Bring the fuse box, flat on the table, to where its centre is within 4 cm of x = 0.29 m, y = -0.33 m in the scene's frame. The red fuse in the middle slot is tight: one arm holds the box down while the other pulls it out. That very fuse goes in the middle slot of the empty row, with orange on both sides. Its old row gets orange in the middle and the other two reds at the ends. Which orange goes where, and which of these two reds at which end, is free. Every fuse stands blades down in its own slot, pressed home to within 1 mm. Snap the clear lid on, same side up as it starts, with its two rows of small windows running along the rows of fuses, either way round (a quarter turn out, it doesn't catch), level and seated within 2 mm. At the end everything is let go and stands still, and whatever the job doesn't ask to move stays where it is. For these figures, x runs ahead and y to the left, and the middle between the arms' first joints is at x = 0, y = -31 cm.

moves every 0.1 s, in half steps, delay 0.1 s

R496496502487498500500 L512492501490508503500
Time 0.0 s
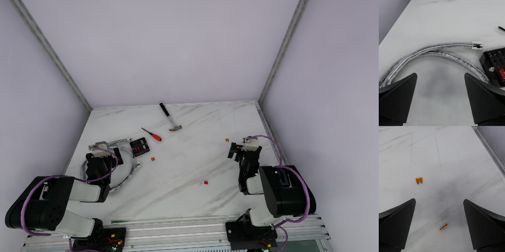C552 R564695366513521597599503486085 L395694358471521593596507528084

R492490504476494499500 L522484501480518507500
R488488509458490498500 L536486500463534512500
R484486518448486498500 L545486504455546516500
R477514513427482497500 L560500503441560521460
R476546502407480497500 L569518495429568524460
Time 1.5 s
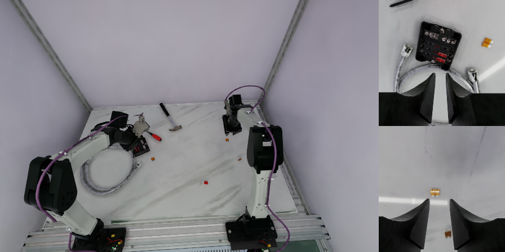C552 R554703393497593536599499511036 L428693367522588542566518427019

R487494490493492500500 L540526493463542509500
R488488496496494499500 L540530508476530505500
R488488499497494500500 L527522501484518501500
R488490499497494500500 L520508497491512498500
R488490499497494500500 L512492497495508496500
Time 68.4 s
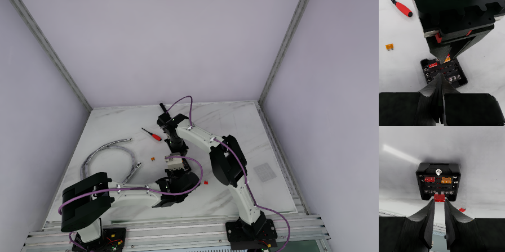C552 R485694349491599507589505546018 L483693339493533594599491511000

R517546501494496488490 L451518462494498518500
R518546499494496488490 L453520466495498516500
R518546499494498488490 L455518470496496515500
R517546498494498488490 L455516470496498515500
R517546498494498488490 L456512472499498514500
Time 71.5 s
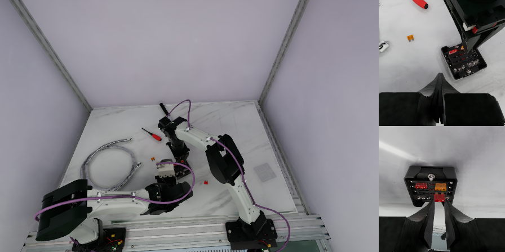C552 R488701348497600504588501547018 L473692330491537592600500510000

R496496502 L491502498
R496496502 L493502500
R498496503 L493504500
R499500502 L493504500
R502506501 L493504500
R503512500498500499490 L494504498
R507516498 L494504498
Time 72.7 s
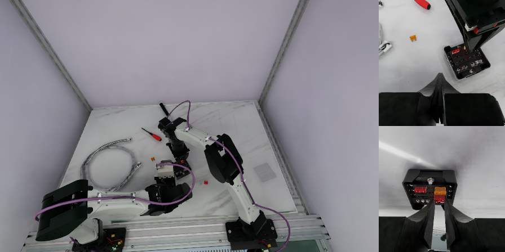C552 R488703349497600503588501547018 L472692330490536593599501510000

R509520492495500496490 L496502499
R510526490494500495490 L496502499
R512530491495500494490
R512532491495500494490
R512538491493500492490
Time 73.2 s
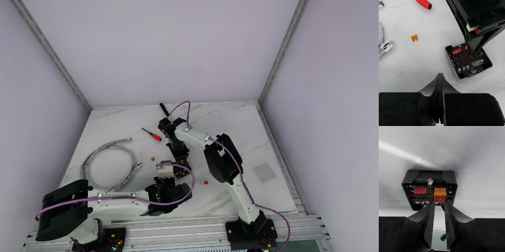C552 R488703349498600503588501547018 L472693330489536593599502511000

R513544490493500492490
R513546490492500491490
R513552490492500491490
R514558491493500490490
R500500500500500500490
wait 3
R499494502502500501490
R499486502503500502490
R498476503505500504490
R496468505508500506490
R495460506508500509490
R494452508510500510490
R495452506510500510490
R495452506510500510490
R495454506510500510490
R495456506510500510490
R495458506508500509490
R496460505508500509490
R498460503508500506490
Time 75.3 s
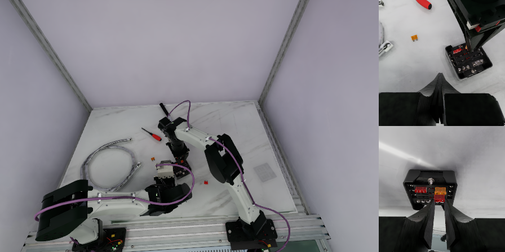C552 R487702349497600504588501547018 L472693330489536593599502511000

R498460503508500506490
R498460503507500508490
R495460504508500509490
R495460504508500509490
R495460504508500509490
R496460502507500508490
R498460503507500508490
R498460503507500508490
R495460504507500508490
R495460504508500509490
R495460504508500509490
R495460504508500509490
R498460503507500508490
R498460503507500508490
R498460503507500508490
R495460504507500508490
R495460504507500508490
R495462504507500508490
R495468504507500508490
R496470502505500506490
R498472503505500506490
R499472502505500506490
R496472502505500506490
R501480498503500502490
R506494492498500499490
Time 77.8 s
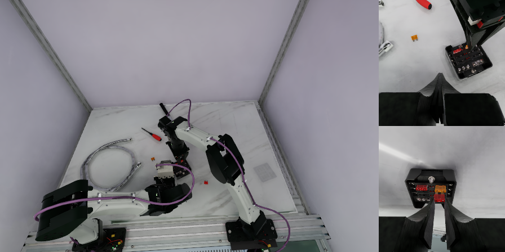C552 R487701350495600506588501547018 L472693330489536593599502511000

R507502490495500496490
R507500490
R506500492
R506500492
R506500492
R506500492
R506500492
R506500492
R505500494
R505500494
R502500497
hold
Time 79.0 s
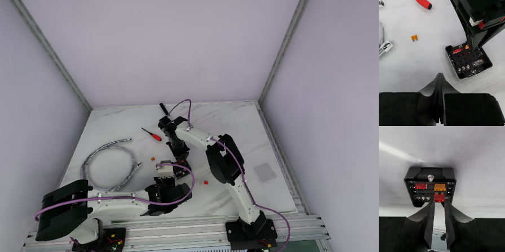C552 R488701349496600505588501547018 L472693330489536593599502511000

hold
R501504498
R501508498498500499490
R502512497497500498490
R502516497
R504520495495500496490
R504524495494500495490
R504528495494500495490
R505530494492500494490
R504530495494500495490
R504530495494500495490
R502528497495500496490
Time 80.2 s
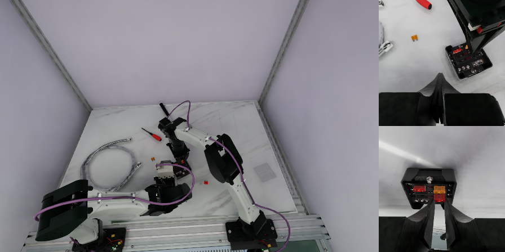C552 R488703349498600503588500547018 L472693330489536593599502511000

R504532498496500495490
R504534498496500495490
R504536498496500495490
R504538498496500495490
R504540498496500495490
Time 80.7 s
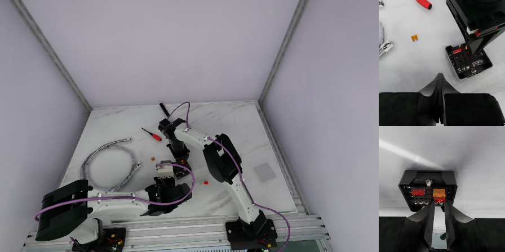C552 R488705348499600502588500547018 L472693330489536593599502511000

R505542496496500495490
R507546498495500494490
R509552494493500492490
R509554494494500491490
R510560493493500490490
R512566494493500490490
R512568494493500490490
R500500500500500500490
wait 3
R499502502500500500514
R499502502502500501509
R499502502502500501508
hold
hold
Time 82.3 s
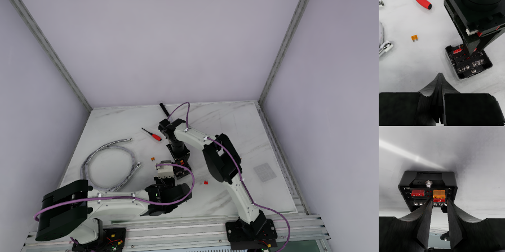C552 R488705348500600501588500547027 L472693330489536593599502511000

hold
hold
hold
hold
hold
hold
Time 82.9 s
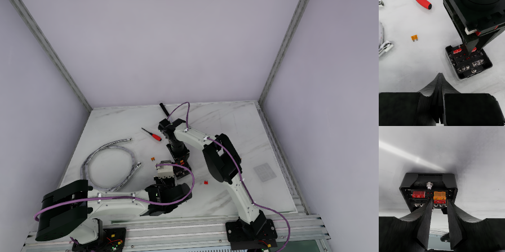C552 R488705349499600502588500547027 L472693330489536593599502511000

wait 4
R498482503503500502500
R495466506506500505500
R494450508508500509500 L495490506488498499500
R491436508513500513500 L487480513477498497500
R531434516513500510500 L485482516453500489500
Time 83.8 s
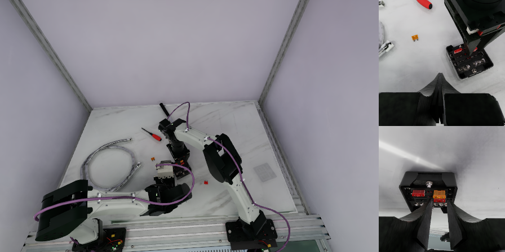C552 R488704349498600503588500547027 L471693329489537592599503511000

R571440519511500506500 L485486523432498481500
R617460524 L479502527413500476535
R640476531504498498500 L473518525401504475535
R644488532504494498500 L465532526395504473529
R638494533506490499500 L461538528393504471500
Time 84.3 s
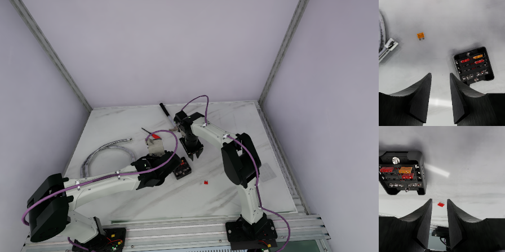C552 R503695351496600506589501545027 L465688339488564576598496519033

R637498532507488500509 L462548529392504473500
R636498533507488500509 L462554524393502471500
R637502535508490499507 L465552516393500469500
R634506535508490499500 L467546510396498465500
R633516537508492499500 L477542513406496465500
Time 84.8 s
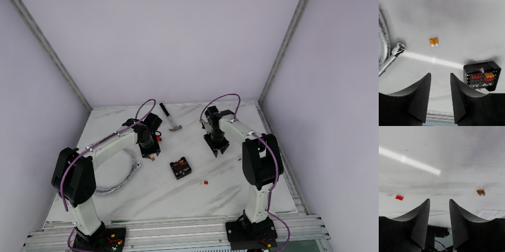C552 R536696357499600508590498544035 L452694355496597524593495535034

R635520541510494497500 L485540513417494467500
R617536529506500499500 L492550517441496472500
R597550514500504500500 L499556522460498477500
R554544506 L504540505473500482500
R519532505 L510518497484502485500
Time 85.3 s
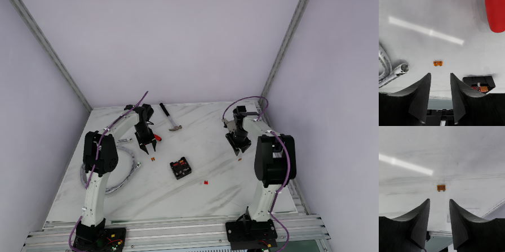C552 R561700360501599510592495540035 L446704365506599491590498543034

R496524509499494502500 L511502489488502486500
R491522506496494502500 L513496490490502487500
R490522503496496502500 L512496491491500488500
R490522500495496504500 L512496491491500488500
R490522500495498504500 L512498491491500488500
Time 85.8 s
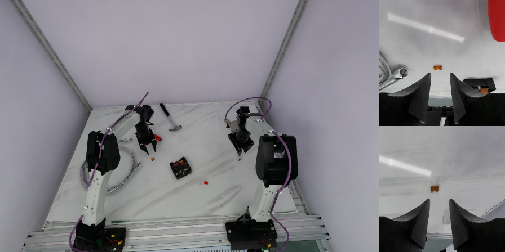C552 R565701361501599511591494540035 L446707366508599487590498543034

R490522500495498504500 L512498491491500488500
R490522500495498504500 L512498491491500488500
R490522500493498502500 L512498491491500488500
R491522498493498502500 L509498494493500490500
R491522498493498502500 L505502496493500492500
R491522498493498502500 L501506496495500496500
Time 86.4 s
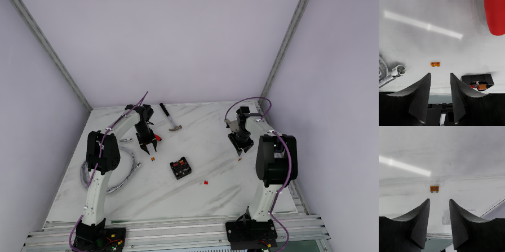C552 R565701361501599512591494540035 L447706365511598486590496542034

R490522500493498502500 L500508497
R490522500493498502500 L500508497
R490520500495498504500 L500508497
R490512500 L500508497
R492510501 L500508497
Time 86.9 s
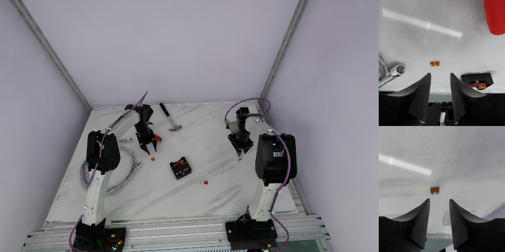C552 R565702361501599510591495540035 L447706365512598485590495543034

R490510500 L500508497
R490510500 L500508497
R490510500 L498506499
R490510500 L498504499
R490510500
R492510501
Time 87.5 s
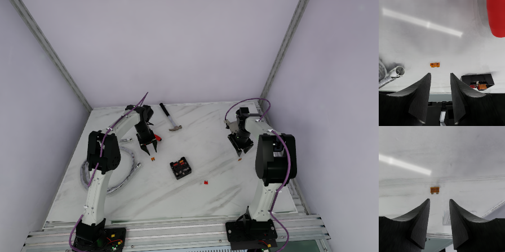C552 R565702361501599510591495541035 L448707365513598484590495542034

R492510501
R493510500
R492506501
R492504501
R493504500
R493504500
R493504500 L499508494497500500500
R493504500 L494524485494498501500
R493504500 L493532480492496501500
R494504501 L492532481492496501500
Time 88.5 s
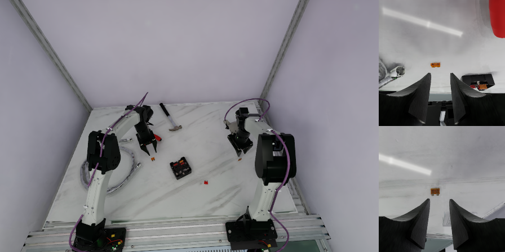C552 R564703361501600510591495541035 L447708364512598482590496543034

R496504499 L498518493
L502510504
L503510502
L503510502
L503510502
L502510501
L502510501
L502510501
L502510501
L502510501
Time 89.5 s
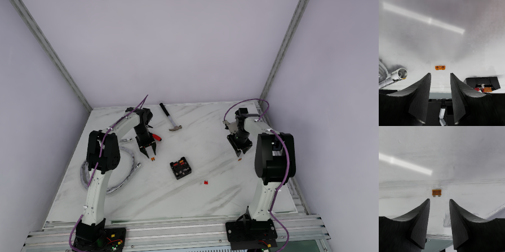C552 R564704361500600509591496541035 L446710362512597480590498544034

L502508501
L502504501
hold
hold
hold
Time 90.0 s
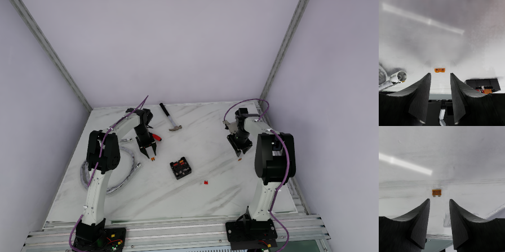C552 R564704361500600509591496541035 L446711362512597480590497543034

hold
L502506497
L502510497497498500500
L501512496
L501510498496500502500
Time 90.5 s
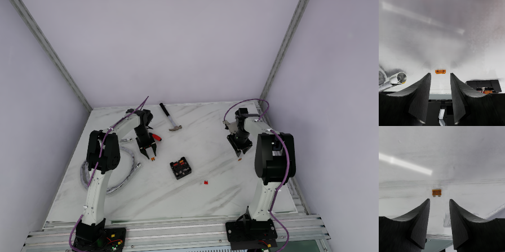C552 R564704361500600509591496541035 L446712361512597479590498544034

L501514496
L501516496
L501516496496500502500
L501516496495500504500
L500518493493500502500
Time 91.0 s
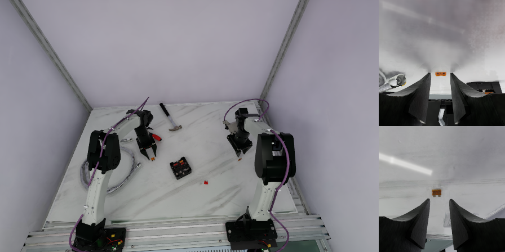C552 R564704361500600509591496541035 L446713361512597478590499544034

L500520493493500502500
L500520493493500502500
L499524492493500502500
L500500500500500500500
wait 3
L500502500500500500465
L500502500500500500465
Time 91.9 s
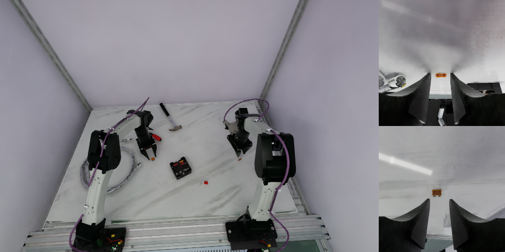C552 R564704361500600509591496541035 L446714361512597478590499545028

L500502500500500500478
L500502500500500500483
L500502500500500500483
L500502500500500500483
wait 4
L500490503503500500490
L501478506506500499490
L501468508508500499490
L503456512512500497490
L510436513522500501490
L517416513532498507490
L527404518554494519490
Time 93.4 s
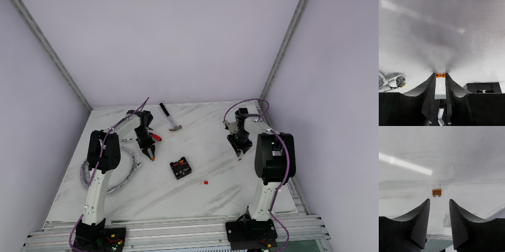C552 R564704361500600509591496541035 L446713361513597479589498545017

L535398527574490529490
L550398521589486538490
L560398523602480545490
L565406514606478546490
L567410508607478544490
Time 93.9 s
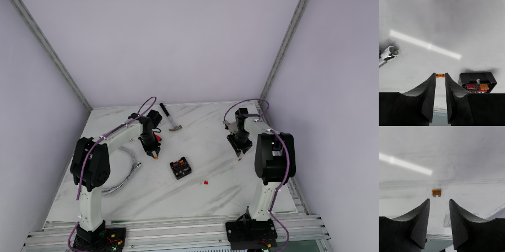C552 R564704361500600509591496541035 L454700356494599515589499546017

L568418504607478541490
L566422500606478539490
L562428497608478537490
L559432492608480537490
L548448494600482534490
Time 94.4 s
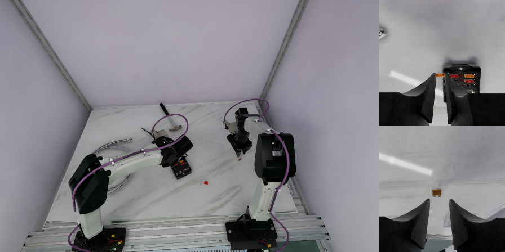C552 R564704361500600509591496541035 L472693348471573562589497545017

L539474492587486534490
L535502497565492530490
L536510502549498522490
L529488512537500511490
L519466515529500505490
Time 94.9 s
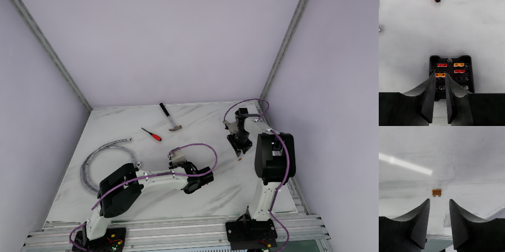C552 R564704361500600509591496541035 L481700342459542581589497546017

L512450517523500503490
L511448516520502503490
L509454512518502506490
L507458510515502507490
L507460510515502507490
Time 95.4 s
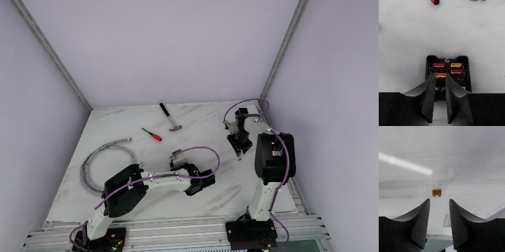C552 R564704361500600509591496541035 L482700343459538583588494547017

L509460512515504507490
L509462512515504507490
L509462512515504507490
L509462512515504507490
L510462510514504505490
L510462510514504505490
L510464510514504505490
L510464510514504505490
L510462510514504505490
L510462510514504505490
L510462510514504505490
L510464510514504505490
L510464510514504505490
L507464510514502505490
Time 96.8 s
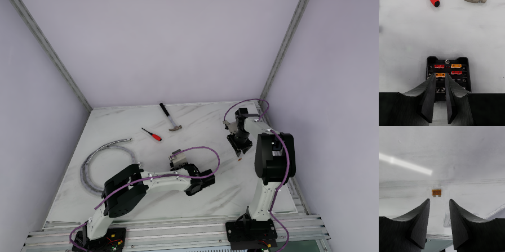C552 R564704361500600509591496541035 L482699343459537583588494547017

L507466510512502504490
L508468509512502504490
L507470508511502506490
L507470508511502506490
L506472509511502506490
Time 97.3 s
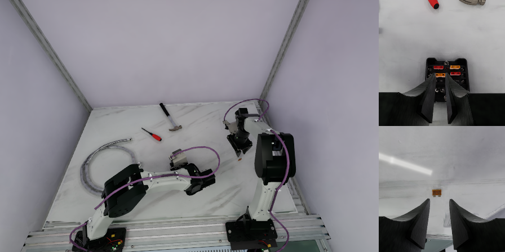C552 R564704361500600509591496541035 L482699343459536583588494547017

L504474508511502506490
L504476508509502504490
L504476508509502504490
L502484507510502507490
L495498506506502512490
L492506507506502515490
L492504507506502515490
L495498506506502512490
L498490506507502510490
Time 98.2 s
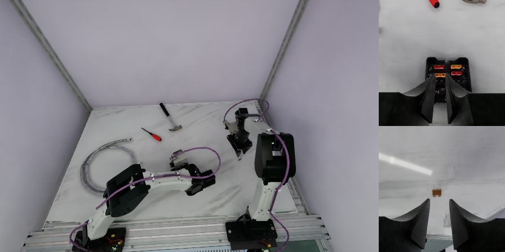C552 R564704361500600509591496541035 L482700343458536583588496547017

L498486506508502509490
L498486506508502509490
L498486506508502509490
L498486506508504509490
L498486506507504510490
L498488506507502508490
L499490504505502506490
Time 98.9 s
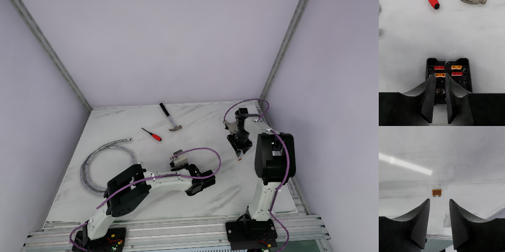C552 R564704361500600509591496541035 L481700344458534584589497546017

L499490504505502506490
L499490504505502506490
L499490504505502506490
L500490503505502506490
L499490504505502506490
L499492502504502505490
L499492502
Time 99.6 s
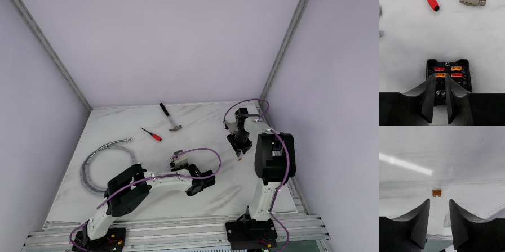C552 R564704361500600509591496541035 L481700344457533584589497546017

L500492500
L500494500
L499492502
L499492502
L500492500
L500494500
L499494502
L499492502
L500492500
L500498500
L499500502501502506490
L497504500502502507490
L497508500501502508490
L497512500501502508490
L497512500500502507490
L497510500500502507490
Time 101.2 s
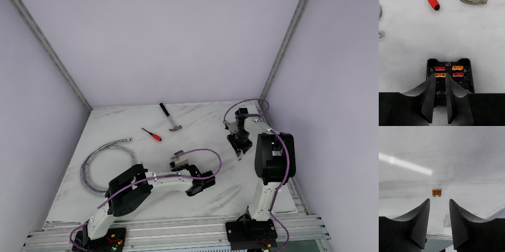C552 R564704361500600509591496541035 L481701344457532584589499546018

L498510499501500506490
L497516498498500506490
L496520495496500505490
L499516494
L499522492492500501490
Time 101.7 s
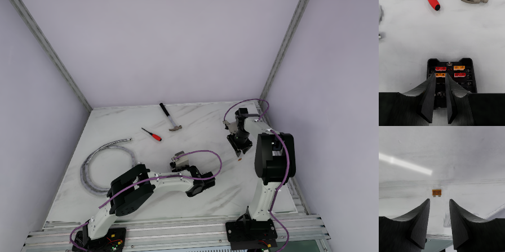C552 R564704361500600509591496541035 L481702344456531585589502545018

L499526489490498500490
L497528488488498499490
L497534485486498499490
L498540483484498501490
L496542482483498499490
L496546479481498498490
L494552478478498499490
L495554476478496499490
L495560474476496499490
L493564472474496498490
L493566472474496498490
L493570470471496498490
L493574467470496497490
L491576466468494498490
L491582463467494497490
L490586460464494498490
L500500500500500500490
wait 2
L500506497
L500506497497500500514
L500506497497500500509
L500506497498500499508
L500506497
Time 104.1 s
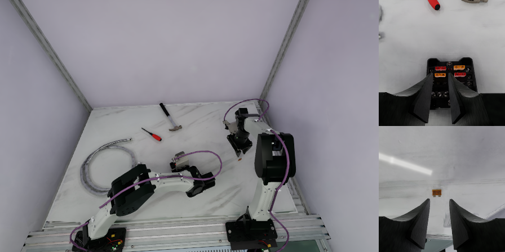C552 R564704361500600509591496541035 L481703344456530585589502545028

L500506497
L500506497
L500506497
L500506497
L500506497
L500504497
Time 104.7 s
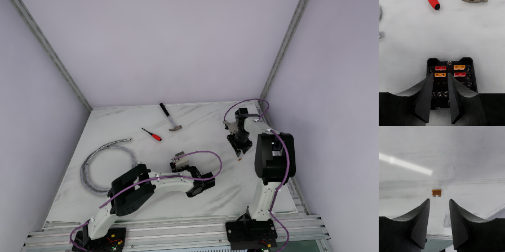C552 R564704361500600509591496541035 L481703344456530585589502545026

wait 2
R498508499497498498500 L503486500499500494500
R496516495494494498500 L504472501502500491500
R498522493491494498500 L508456503504500488500
R497530490490494500500 L510440503505500484500
R500534490487496500500 L502428497499506492500
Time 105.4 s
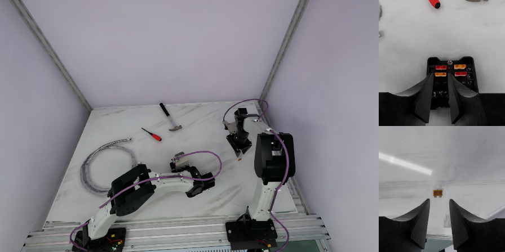C552 R563704361500600508591497542035 L481703344457531585589501545026

R501534488488496499500 L494422491493512502500
R501534488488498499500 L487432485481524518500
R501534488488498499500 L486448482474534531500
R500528490490498500500 L476464472463544545500
R500522493493498500500 L470470464457552553500
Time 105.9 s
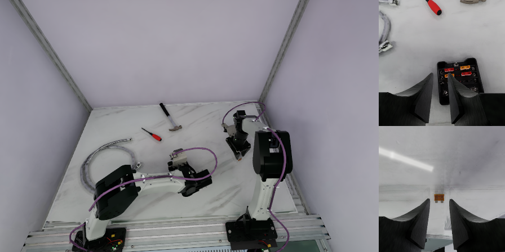C552 R563709359500600503590499543035 L477696341462535586592514536026

R501514496 L457474454452556556509
R501510498 L452476448452556556508
R502512497 L445480443453556555506
R501510496 L443488439453556555500
R502510497 L437496434453556555500
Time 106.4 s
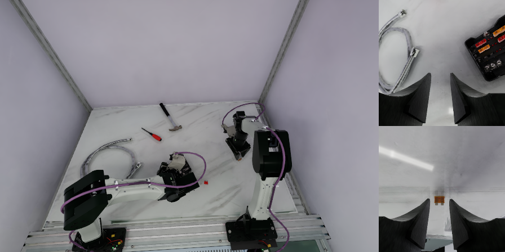C552 R563710359500600502590499543035 L464694332471548583585553499034

R501510496 L435500433453556555500
R501510496 L434504435452556556500
R501510496 L436506436452556556500
R501510496 L438510440452554556500
R501510496 L439514441452554556500
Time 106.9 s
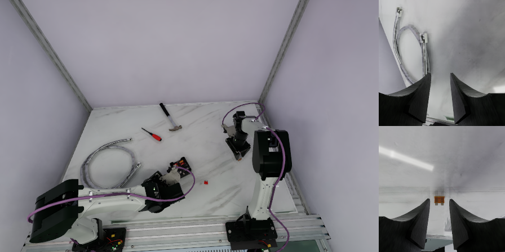C552 R563710359500600502590499543035 L451696319477562575556571458034

R501510496 L452512451457548550500
R501510496 L462512458460544545500
R500508497 L470514467470532532500
R501504498 L470518470478524526500
L480510477486516515500
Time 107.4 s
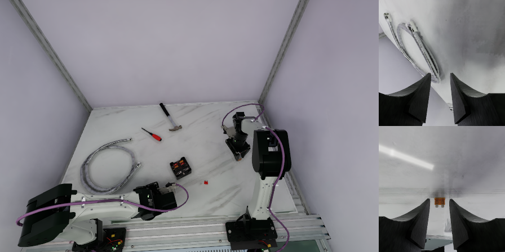C552 R563711359500600501590500543035 L442700312475572565521570431034

L491502486491510506500
L499494494494506501500
L501492496
L501492496
L501494496
